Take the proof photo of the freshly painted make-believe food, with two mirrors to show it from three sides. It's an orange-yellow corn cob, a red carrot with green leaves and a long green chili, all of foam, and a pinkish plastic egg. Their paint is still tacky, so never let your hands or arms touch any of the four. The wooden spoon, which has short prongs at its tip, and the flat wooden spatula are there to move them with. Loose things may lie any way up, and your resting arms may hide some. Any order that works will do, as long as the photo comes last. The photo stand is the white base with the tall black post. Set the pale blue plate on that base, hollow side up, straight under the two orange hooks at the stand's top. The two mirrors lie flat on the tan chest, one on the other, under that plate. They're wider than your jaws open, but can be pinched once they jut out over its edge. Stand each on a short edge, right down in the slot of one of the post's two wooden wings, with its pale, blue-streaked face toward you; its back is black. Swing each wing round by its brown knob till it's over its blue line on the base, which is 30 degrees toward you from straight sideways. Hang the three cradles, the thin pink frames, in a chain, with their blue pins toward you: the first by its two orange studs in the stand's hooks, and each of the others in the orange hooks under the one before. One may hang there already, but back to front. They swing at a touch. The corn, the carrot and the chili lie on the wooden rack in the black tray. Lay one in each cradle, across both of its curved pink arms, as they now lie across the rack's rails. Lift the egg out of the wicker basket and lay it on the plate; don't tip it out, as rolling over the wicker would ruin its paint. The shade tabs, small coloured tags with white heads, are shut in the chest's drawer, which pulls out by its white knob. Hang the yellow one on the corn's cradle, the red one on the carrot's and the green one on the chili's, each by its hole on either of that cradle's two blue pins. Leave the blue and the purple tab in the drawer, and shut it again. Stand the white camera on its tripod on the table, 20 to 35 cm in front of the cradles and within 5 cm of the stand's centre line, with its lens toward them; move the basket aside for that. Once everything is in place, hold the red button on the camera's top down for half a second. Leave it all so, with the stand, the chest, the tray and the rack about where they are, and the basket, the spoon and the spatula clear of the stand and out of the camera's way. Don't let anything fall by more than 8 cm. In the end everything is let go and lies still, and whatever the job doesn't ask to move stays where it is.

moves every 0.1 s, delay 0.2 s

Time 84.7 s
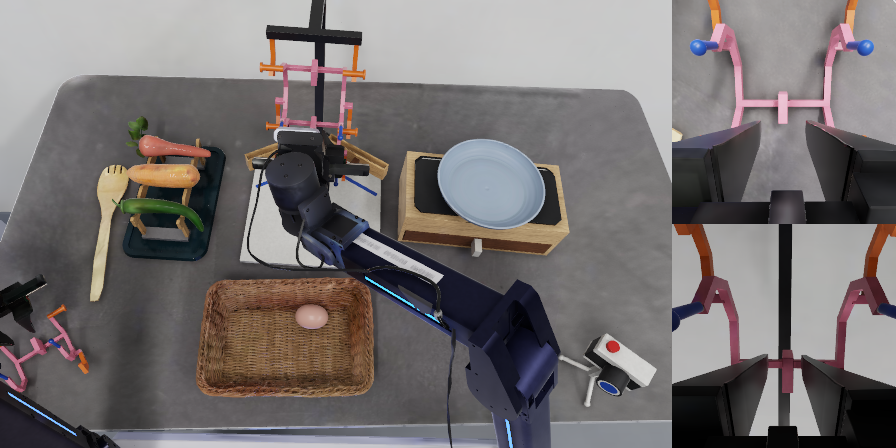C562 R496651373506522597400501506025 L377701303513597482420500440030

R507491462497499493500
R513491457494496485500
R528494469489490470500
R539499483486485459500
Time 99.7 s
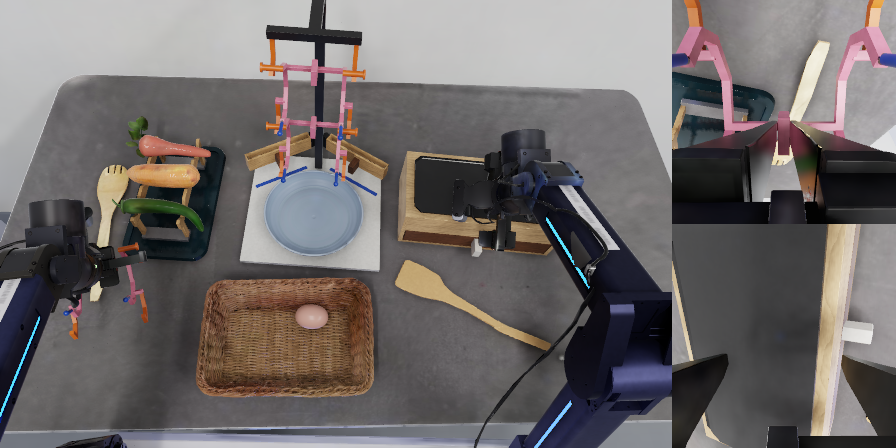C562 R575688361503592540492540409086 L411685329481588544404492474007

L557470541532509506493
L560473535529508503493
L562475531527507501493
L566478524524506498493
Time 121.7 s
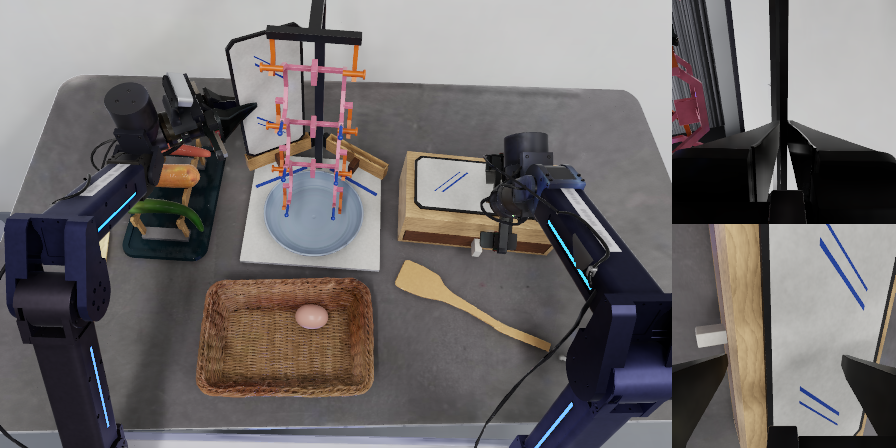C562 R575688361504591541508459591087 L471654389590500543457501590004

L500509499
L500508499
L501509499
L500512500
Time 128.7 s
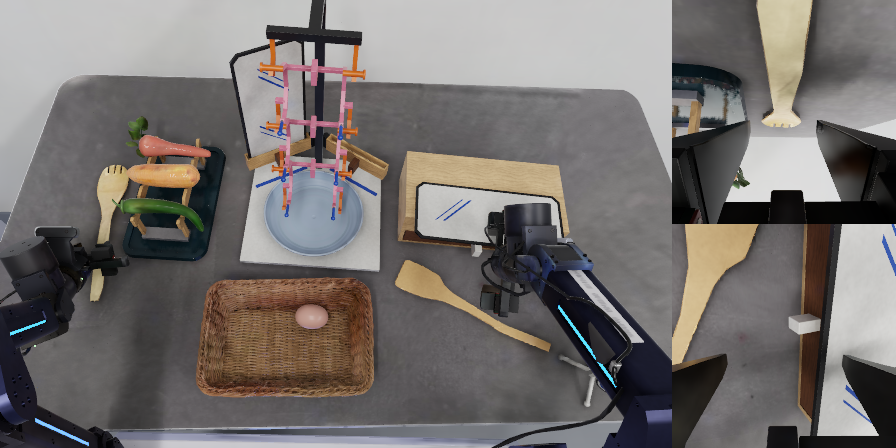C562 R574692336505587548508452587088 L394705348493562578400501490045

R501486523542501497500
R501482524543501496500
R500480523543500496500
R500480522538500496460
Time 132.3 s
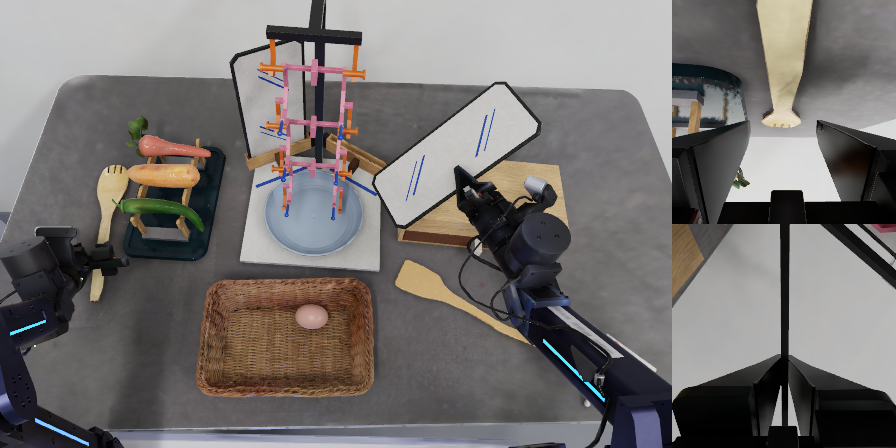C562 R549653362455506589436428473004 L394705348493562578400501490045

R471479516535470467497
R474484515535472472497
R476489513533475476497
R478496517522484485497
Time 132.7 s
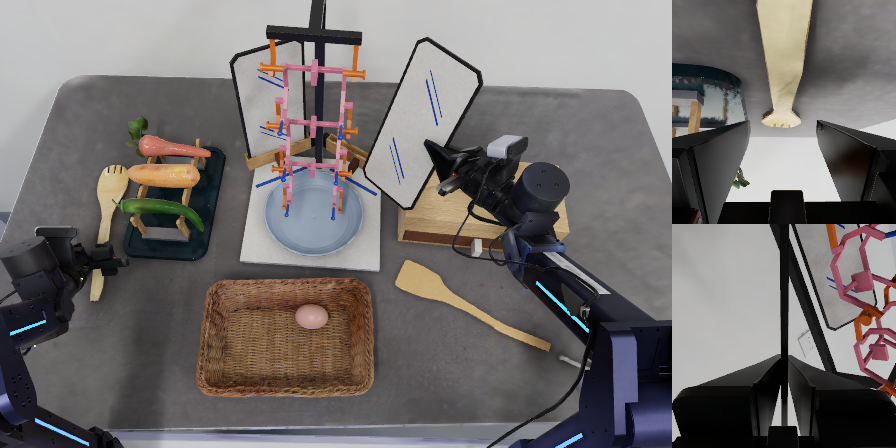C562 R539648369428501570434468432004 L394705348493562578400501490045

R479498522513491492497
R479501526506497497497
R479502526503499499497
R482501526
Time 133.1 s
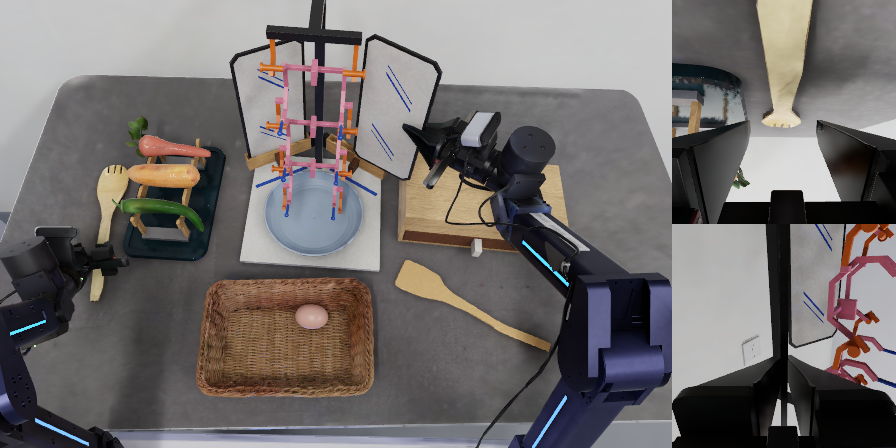C562 R529648377415500553447499415004 L394705348493562578400501490045

R485501525
R492499516
R498498508
R501496504
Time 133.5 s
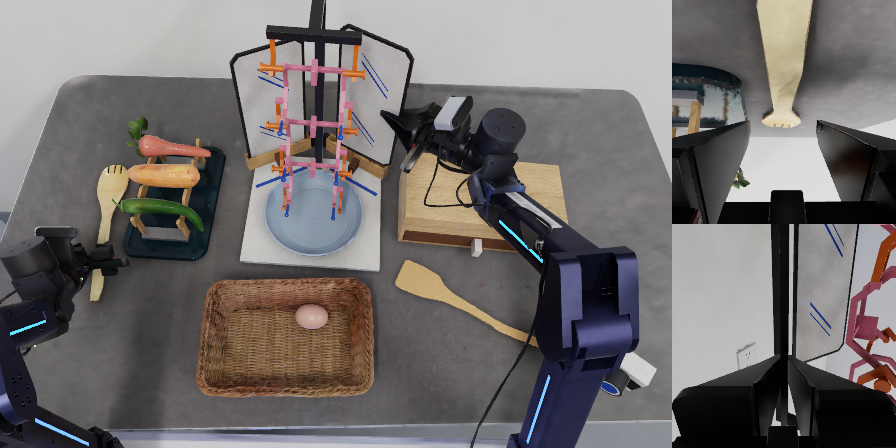C562 R522650385415500553447499415004 L394705348493562578400501490045

R502496504
R502496504
R501497503
R501498502
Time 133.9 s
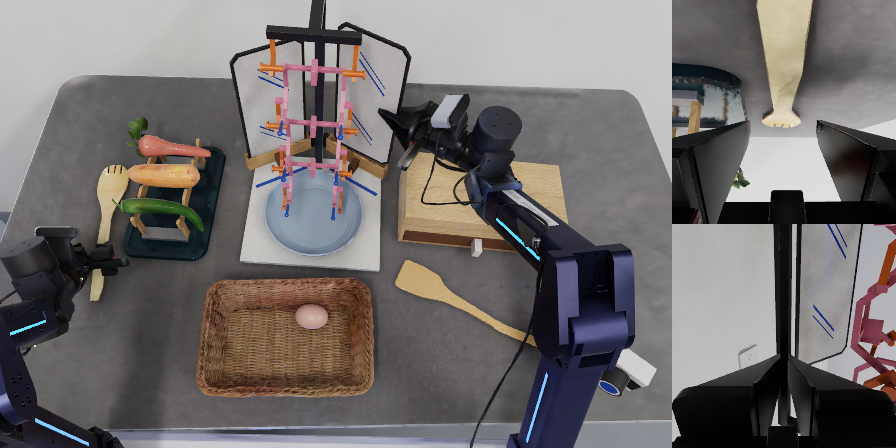C562 R522650385415500553447500415004 L394705348493562578400501490045

R501498501
hold
hold
hold
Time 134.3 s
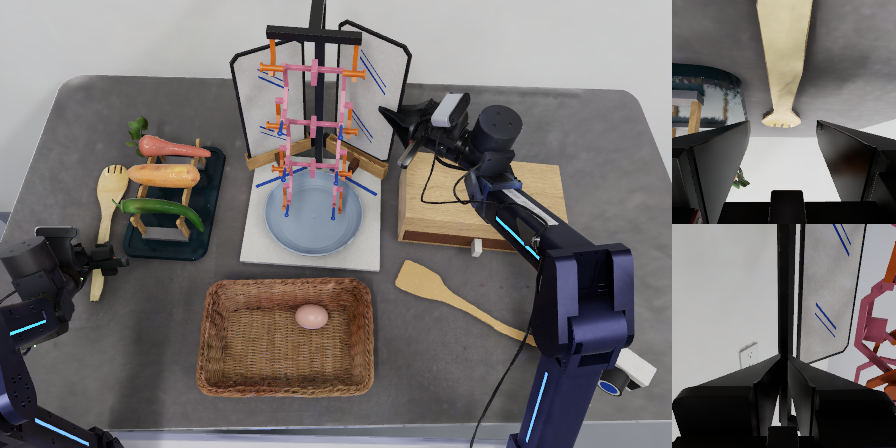C562 R522649386415499553447500415004 L394705348493562578400501490045

hold
R499503501
R498506501
R497507502500501501497
R496507501
R497508500
R497510499
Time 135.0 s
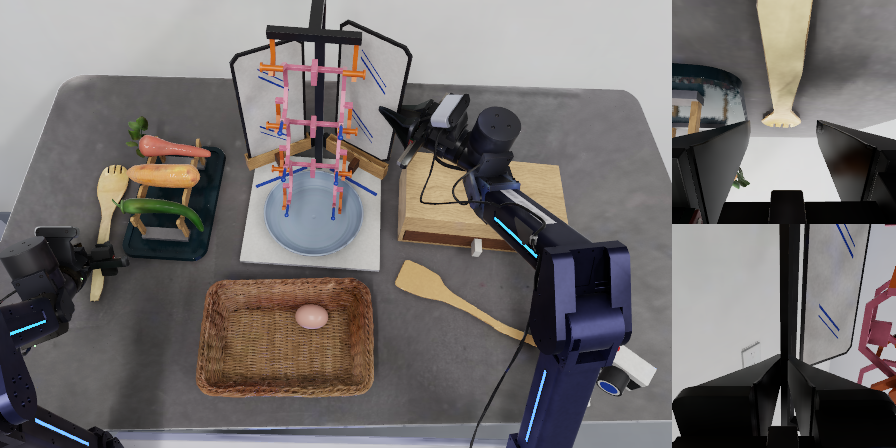C562 R522651387416498554445501416004 L394705348493562578400501490045

R498511499
R499510499
R499510499
R499510499
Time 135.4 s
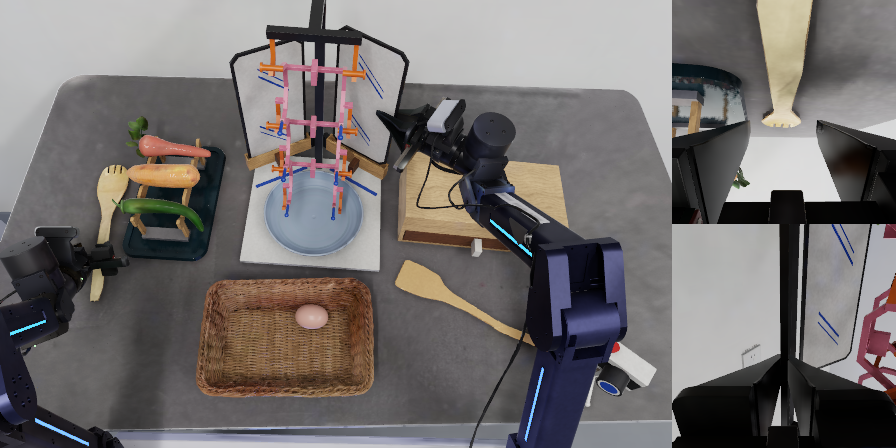C562 R522654387416498555445500416004 L394705348493562578400501490045

R499510499
R499510499
R499510499
R499512499
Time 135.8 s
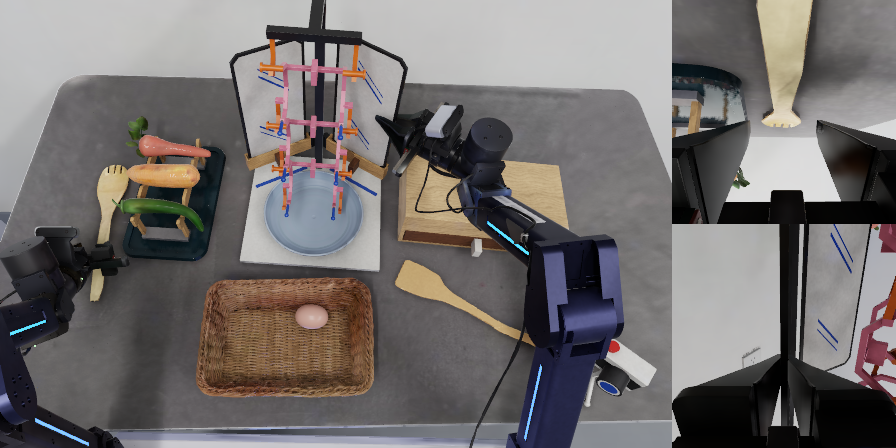C562 R522656387416498554446501416004 L394705348493562578400501490045

R499514499
R500516499
R500514500
R500508499
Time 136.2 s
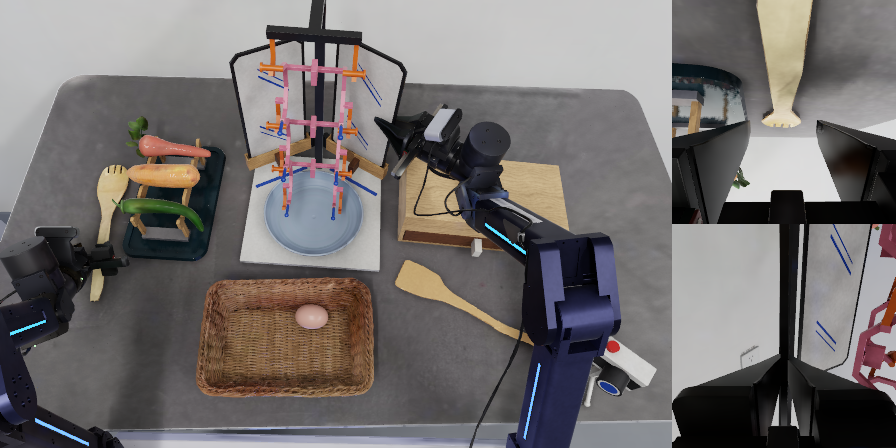C562 R521658387416497554446501416004 L394705348493562578400501490045

R500506499
R500505499
R500505499
R500505499
R500505499
R500504499
R500504499
R501503499
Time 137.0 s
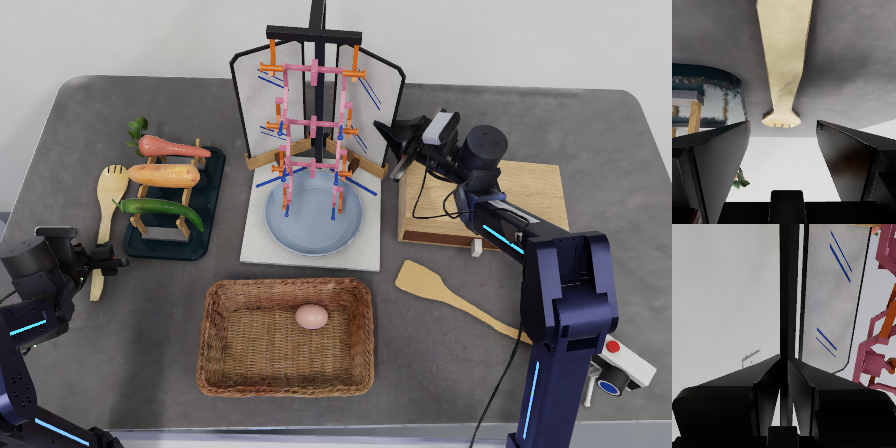C562 R521660387416497555445501416004 L394705348493562578400501490045

R501503499
R500502500
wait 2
R501502500499500500523
R500501500499500500523
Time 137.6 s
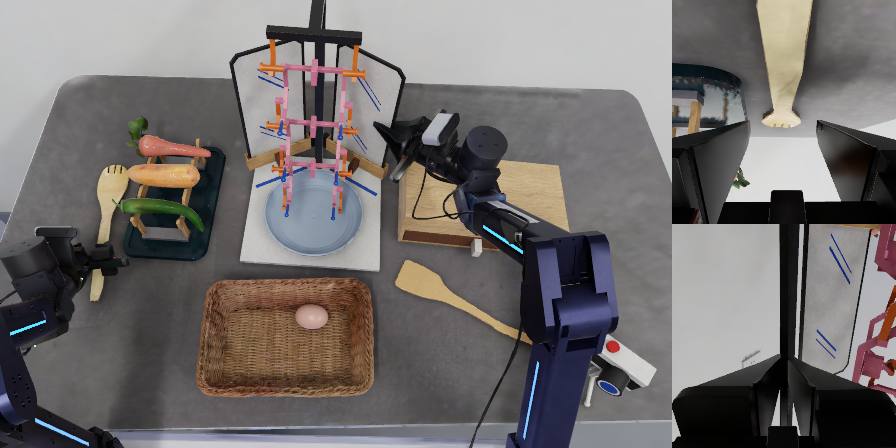C562 R521660387416498555445501416004 L394705348493562578400501490045

R500499500500501500516
R498496500
R498496500
R499496500
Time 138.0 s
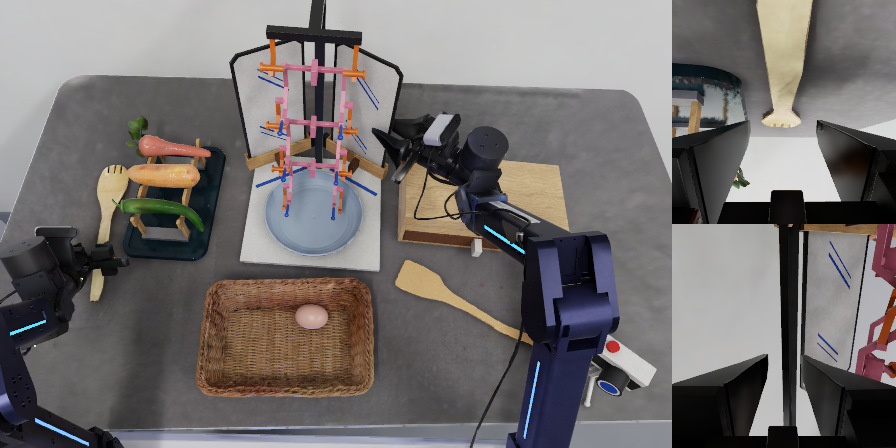C562 R522662386416500555445499416026 L394705348493562578400501490045

R499496500
R508498495 L500507500
R517499489 L500513501
R526500485 L500517501
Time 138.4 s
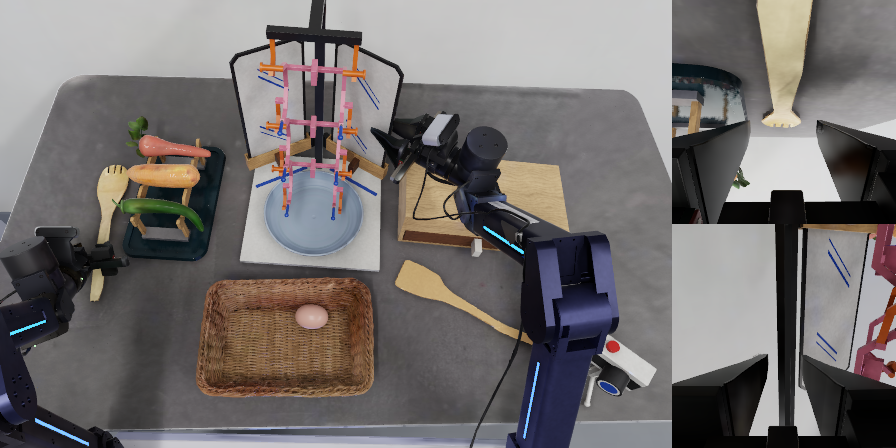C562 R522661386417499555445500417026 L394706348493562578400501490045

R529499482 L500516501
R523498472512497494514 L499515501
R517496464523496487514 L499515501
R505494460536494480508 L499508501
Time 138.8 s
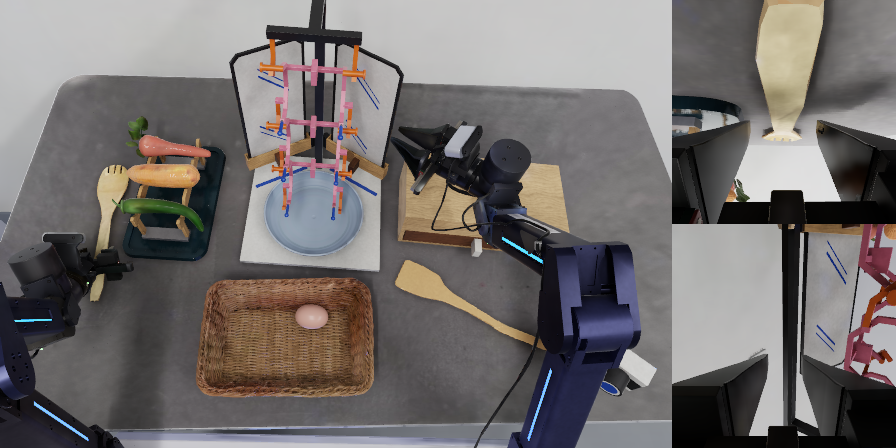C562 R532661379417499556444503417032 L394712348493562578400501490045

R497493460543494477500 L499502501
R493495459546495476500 L500502499
R492496459547495476500 L500502499
R492497459548495476500 L500502499500500500460
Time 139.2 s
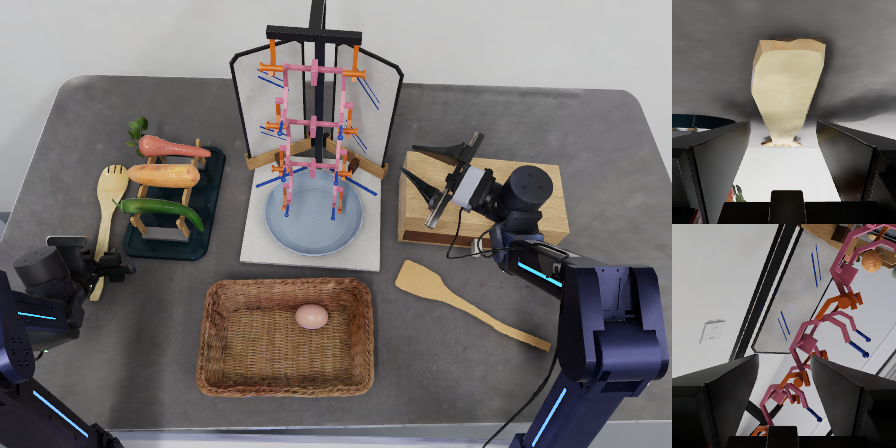C562 R533659364413496549457554428039 L394714348493561579400501490045

R493498458548496477500 L500502499500500500460
R494499457548496479500 L500502499499500500468
R495500457548496479500 L500502499499500500478
R495501457549496480500 L500502499499500500478
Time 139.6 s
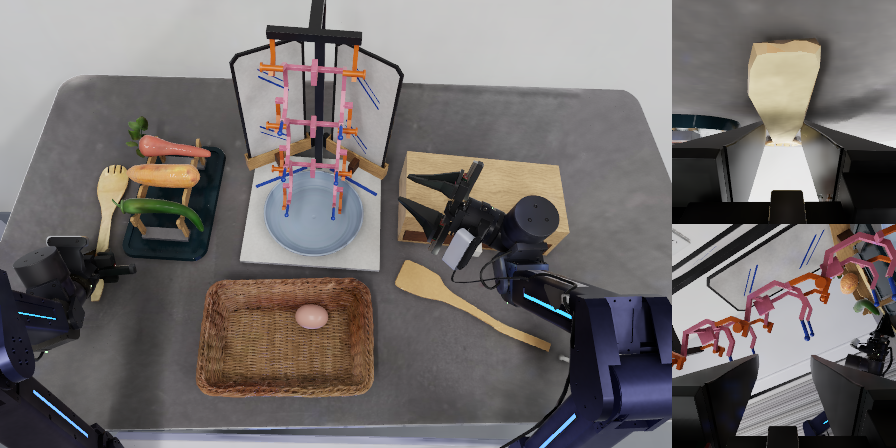C562 R530658348409495542481594472039 L394714349493561579400501491023

R495502456549496481500 L500502499499500500478
R495503456549496483500
R496503455550496483500
R496505455550496484500
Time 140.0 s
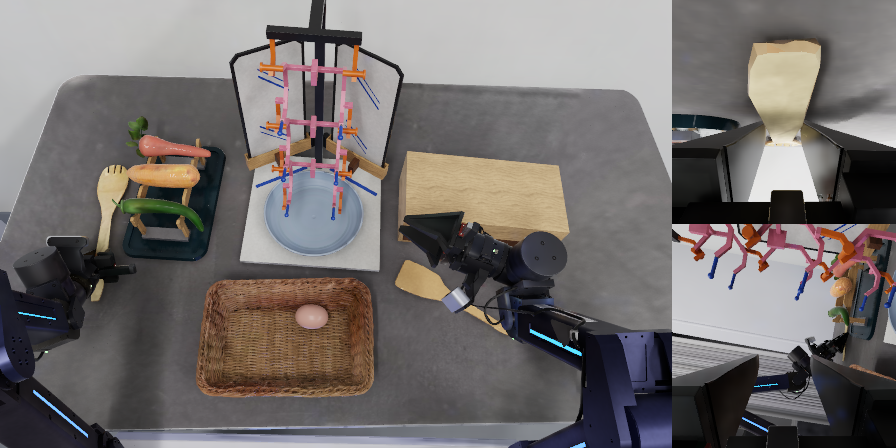C562 R529658332406494534505595531039 L394714349493561579400501491023

R497506455550496485500
R497507458547497487500
R497506460545497488500
R498505469535498491500
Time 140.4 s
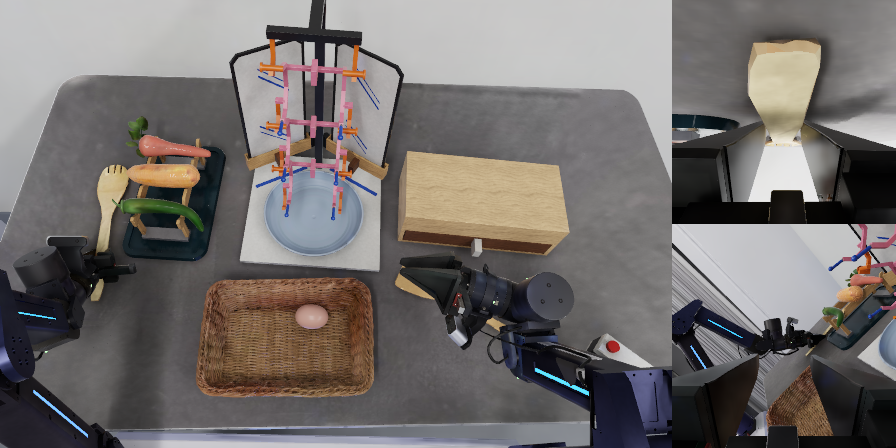C562 R528660315404494526518558579039 L394714349493561579400500491023

R499505476526498494500
R499503487514498497500
R499501494507499498500
hold
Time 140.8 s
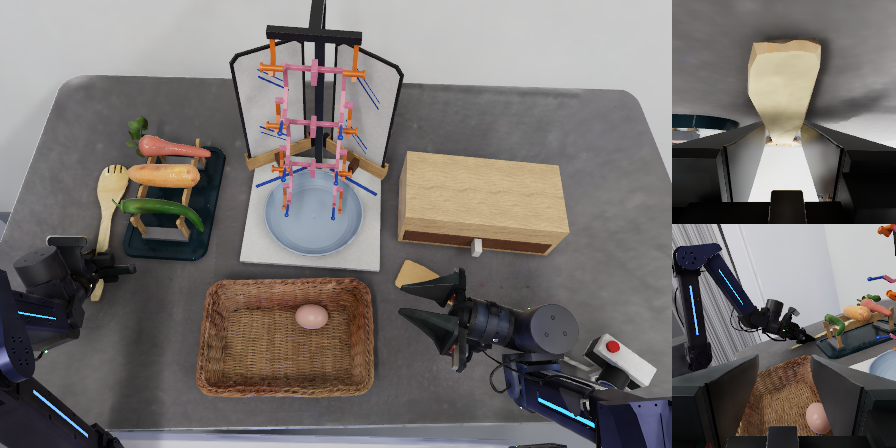C562 R527661306403494522519526595039 L394714349493561579400500491023

hold
hold
hold
hold
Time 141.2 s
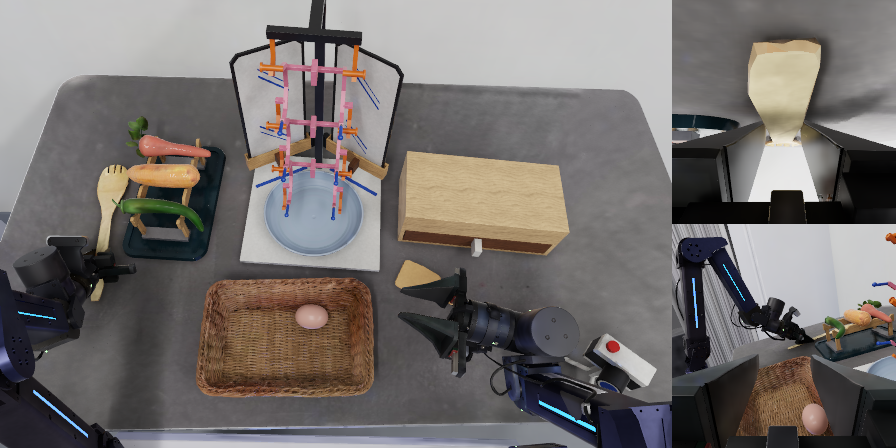C562 R527661306403494522520523595040 L394714349493561579400500491023

hold
hold
hold
R495499501 L500489499
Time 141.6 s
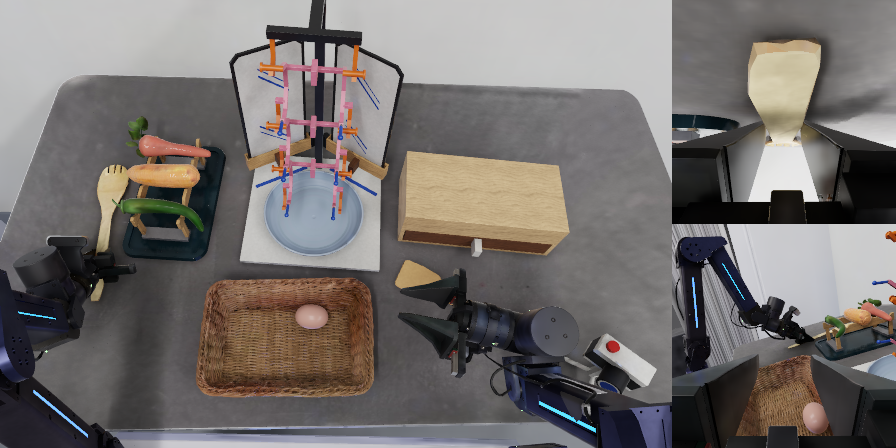C562 R527662306403494522520523595040 L394714349493561579400500491023

R489499502 L500476499
R488499505 L500462500
R489499506 L499451504504501500490
R494499505 L495449496506503501490
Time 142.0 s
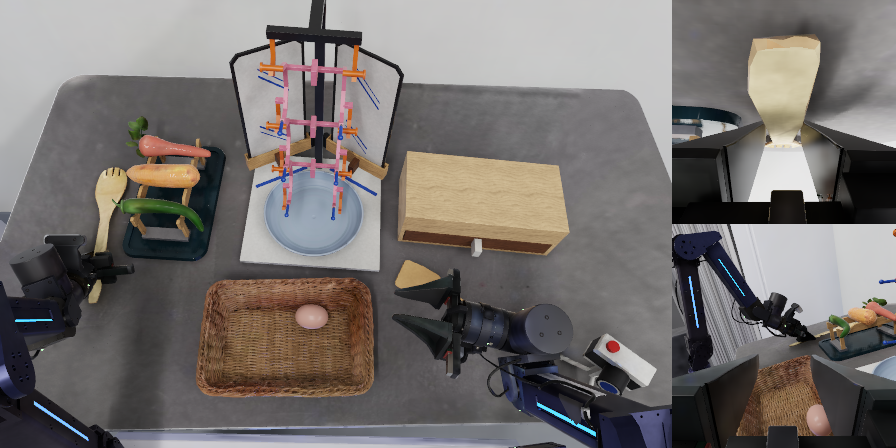C562 R523662305402494520518524595040 L394709347493565576401501490023

R498499503 L493451486507504502490
R500499502 L494454473511510506490
R500499502 L498455464514516510490
R500499502 L512461468514523515490
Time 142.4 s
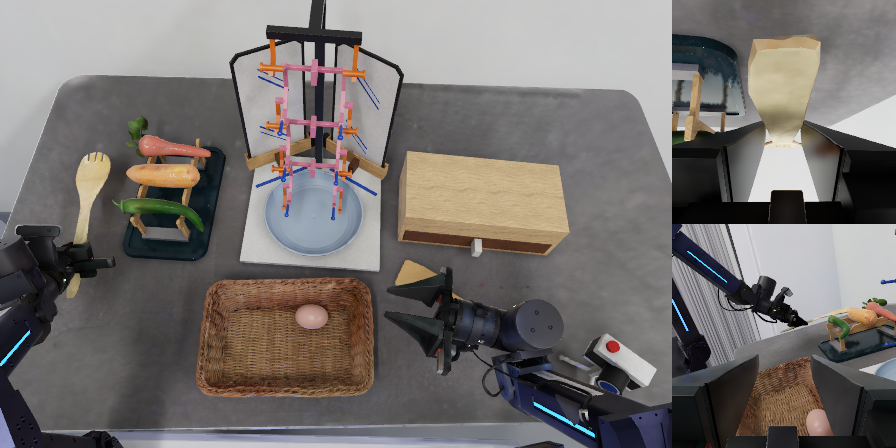C562 R522662306402495521519524595040 L392695342493561579400499492023

R500499502 L525466477514528519490
R500499502 L535473487513531521490
L537477493513530522490
L539479499514530522490
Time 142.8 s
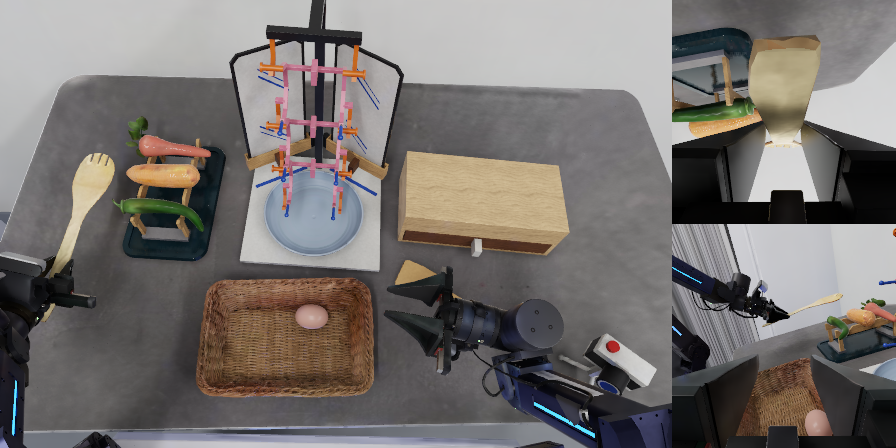C562 R522661306402494521519524595040 L397683329506549587404478519023

L541480502514530521490
L543480503515531520490
L544480503515531519490
L546480504517532517490
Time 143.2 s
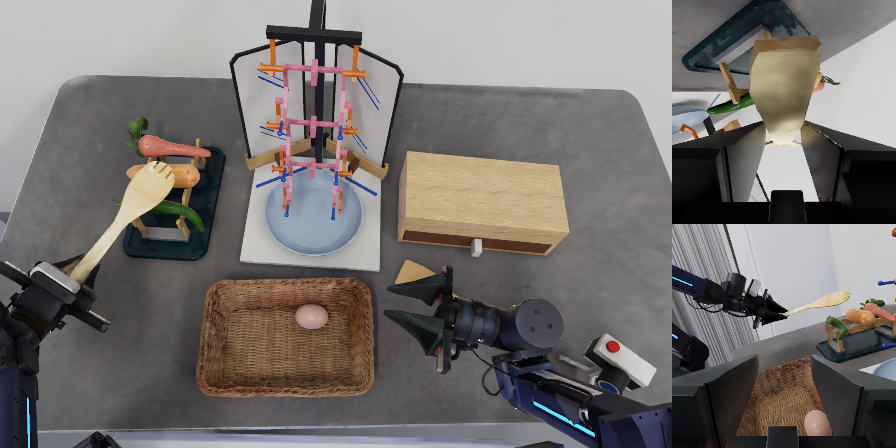C562 R522661307402494521520524595040 L411679328526542587425452546023

L547478504518532516490
L549475504520533515490
L550474504521533514490
L553474502522534511490
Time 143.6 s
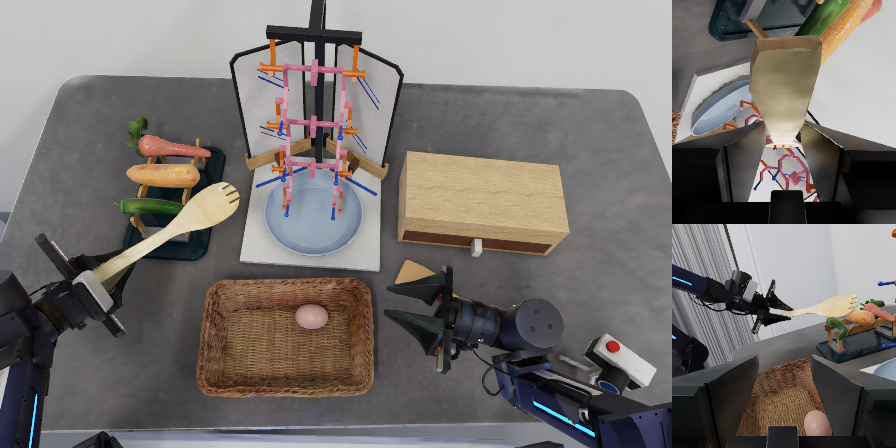C562 R522661307402494521520524595040 L427675329551537578458432560023

L554473501523535509490
L557471499524537506490
L559471497525537504490
L556473494524535501490
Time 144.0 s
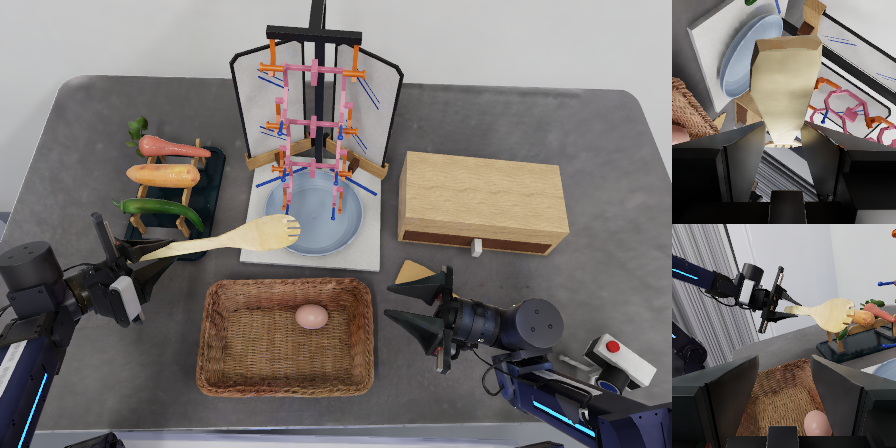C562 R522661307402494521520524595040 L444671330573530561488417555023

L551474492522533498490
L540478492518526497490
L531481492515521497490
L516485495509512497490
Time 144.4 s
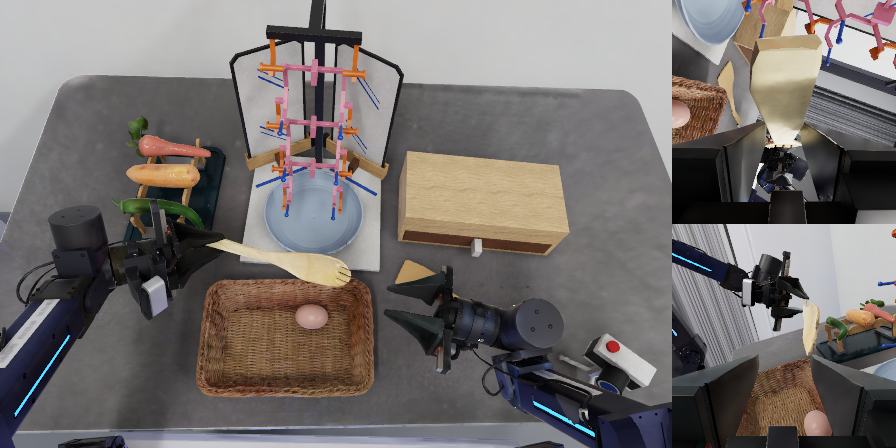C562 R522661307402494521520524595040 L464665329592521532509407535023

L506488496505506497490
L502491496503503498490
L502491496503503498490
L502491497502503498490
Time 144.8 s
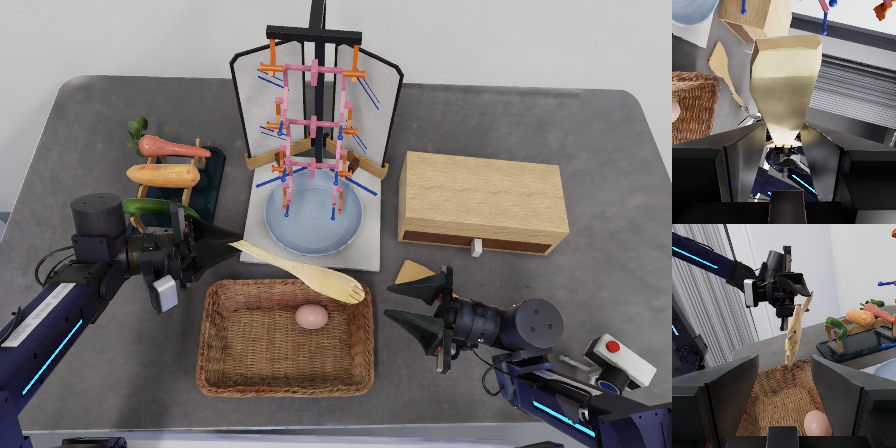C562 R522661307402494521520524595040 L469663328596518523512404526023

L502491497502503498490
L501493497502502498490
L501496498
L500498499
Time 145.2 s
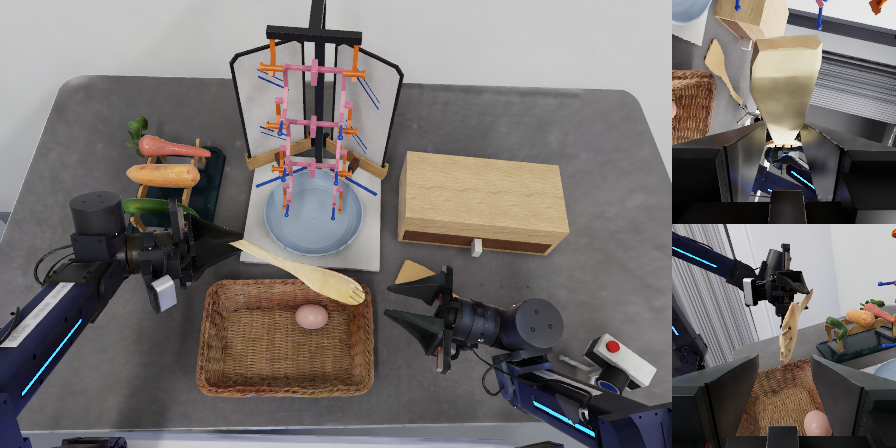C562 R522661307402494521520524595040 L470661328596516521511403524023

hold
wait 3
R490501501500498502500
R480502503500497503500
R477499504500498503500
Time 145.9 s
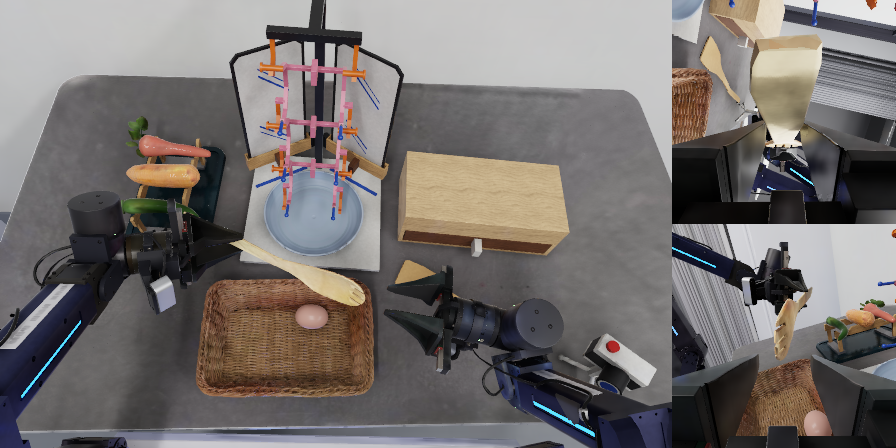C562 R521662307402494520518524595040 L470661328597515521510403523023

R479497504
R481498504
R482500505
R490501504
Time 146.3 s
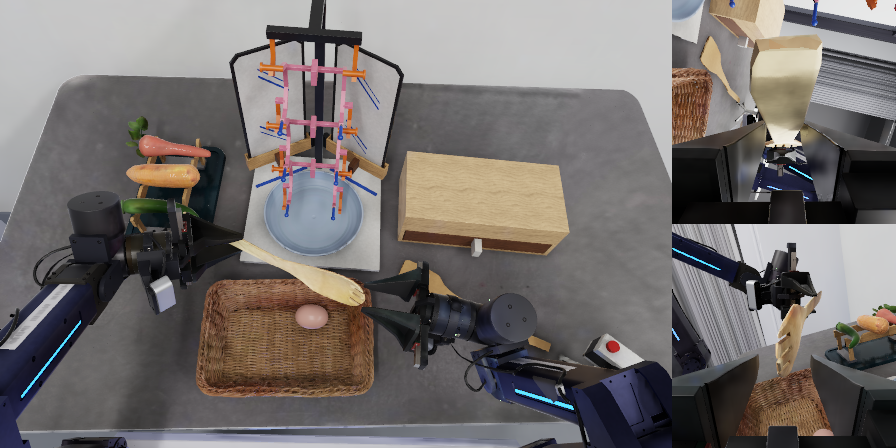C562 R513661308402491518515523596040 L470661328597515521510403523023

R497502502
hold
hold
R500501500499500500460
